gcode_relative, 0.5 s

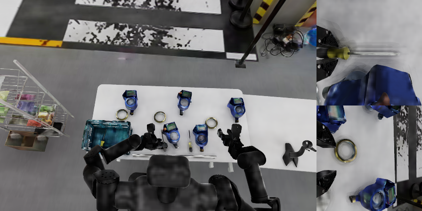R 396 -411 181, 67 -2 -75, -4 -100 0, 43. L 312 -15 21, 5 -45 -89, 14 -88 45, 20. Camera 18 45 1450, 40 -1 -92, 3 -100 2

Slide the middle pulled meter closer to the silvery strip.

T1 G91 G1 X-31.8 Y95.9 Z-16.1 A3.1 B5.9 C7.9 S43.5
T2 G91 G1 X-0.7 Y0.3 Z-0.5 A0.0 B0.0 C0.0 S0.0
